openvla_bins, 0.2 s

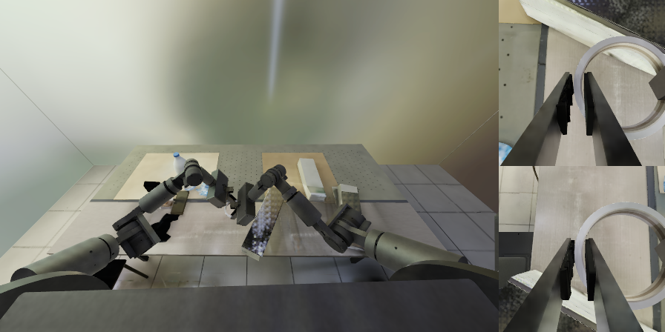R -76 241 779, -49 63 60, -2 -70 72, 10. L -82 179 838, 51 61 61, 2 70 -72, 10. Base. Camera 871, -1 -71 -70

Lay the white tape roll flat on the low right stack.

128 128 128 128 128 128 0 128 128 128 128 128 128 80 128 128 128
